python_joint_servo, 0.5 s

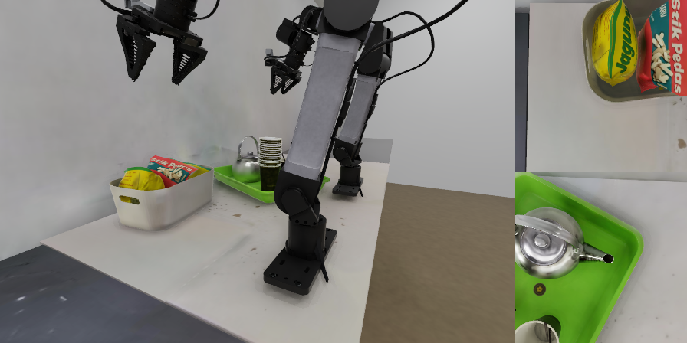R joints -13 77 100 -84 -5 -13, 276 -274 327, 48 -2 -87, 1 -100 3, 94. L joints 12 77 99 -84 6 10, 277 273 322, 48 0 -88, -1 -100 -1, 94. Camera -113 624 265, 45 -86 -24, -88 -47 1
right.servo_j([-0.226, 1.337, 1.743, -1.470, -0.087, -0.226])
right.gripper.move(0.094)
left.servo_j([0.208, 1.342, 1.727, -1.459, 0.101, 0.182])
left.gripper.move(0.094)

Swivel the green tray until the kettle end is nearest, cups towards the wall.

right.servo_j([-0.291, 1.393, 1.705, -1.476, -0.170, -0.238])
right.gripper.move(0.040)
left.servo_j([0.092, 1.271, 1.583, -1.390, 0.116, 0.098])
left.gripper.move(0.040)
